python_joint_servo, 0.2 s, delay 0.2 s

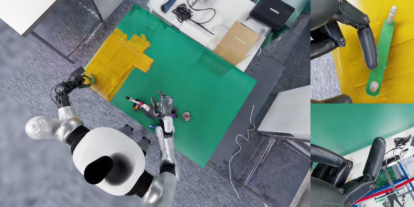R joints -28 -5 44 -86 40 -5 7, 426 26 273, 35 75 -56, 84 1 54, 39, tips 81 127 65, 56 135 145, 33 96 74, 11 104 76, -12 113 68. L joints 3 1 58 -95 -15 -54 29, 249 486 81, 40 -65 -64, -65 -70 30, 32, tips 48 -126 91, 3 -136 149, -10 -96 73, -31 -98 75, -50 -97 68. Camera 291 -68 1117, 11 7 -99, 59 -80 1
right.servo_j([-0.484, -0.087, 0.770, -1.508, 0.702, -0.092, 0.125])
right.gripper.move(0.039)
right.move_thumb(0.081, 0.127, 0.065)
right.move_index(0.056, 0.135, 0.145)
right.move_middle(0.033, 0.096, 0.074)
right.move_ring(0.011, 0.104, 0.076)
right.move_little(-0.012, 0.113, 0.068)
left.servo_j([0.056, 0.020, 1.008, -1.657, -0.259, -0.949, 0.509])
left.gripper.move(0.032)
left.move_thumb(0.048, -0.126, 0.091)
left.move_index(0.003, -0.136, 0.149)
left.move_middle(-0.010, -0.096, 0.073)
left.move_ring(-0.031, -0.098, 0.075)
left.move_little(-0.050, -0.097, 0.068)

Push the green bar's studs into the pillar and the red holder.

right.gripper.move(0.045)
right.move_index(0.055, 0.135, 0.145)
left.servo_j([0.048, 0.013, 0.969, -1.625, -0.302, -0.911, 0.461])
left.gripper.move(0.019)
left.move_thumb(0.045, -0.127, 0.084)
left.move_index(0.004, -0.129, 0.146)
